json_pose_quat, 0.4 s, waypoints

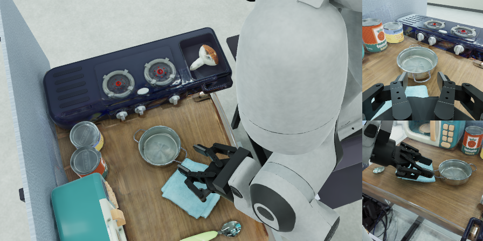R 310 30 55, 49 -74 -47, -82 -57 2, 50. Camera 411 267 847, -12 -39 -91, -95 30 0
{"arm": {"position": [0.310, 0.030, 0.055], "rotation": [0.250, 0.760, -0.393, 0.452], "gripper": 0.050}}

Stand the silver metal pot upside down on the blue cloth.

{"arm": {"position": [0.319, 0.020, 0.036], "rotation": [0.236, 0.760, -0.396, 0.458]}}
